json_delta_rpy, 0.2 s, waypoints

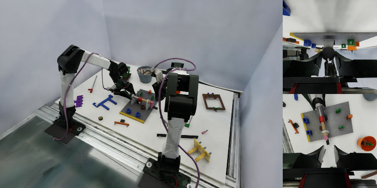R 342 -113 122, 13 68 -72, 98 -21 -3, 37. L 335 74 67, -1 -52 -86, 100 0 0, 46. Camera -290 -340 692, 68 37 -63, 47 -88 -1

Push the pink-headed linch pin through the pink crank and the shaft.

{"right": {"position": {"x": 4.2, "y": -38.5, "z": 3.7}, "rotation": {"roll": -4.0, "pitch": 1.9, "yaw": -14.6}}, "left": {"position": {"x": -0.1, "y": 0.0, "z": 0.0}, "rotation": {"roll": -0.1, "pitch": -0.4, "yaw": 0.0}, "grip": 0.01}}
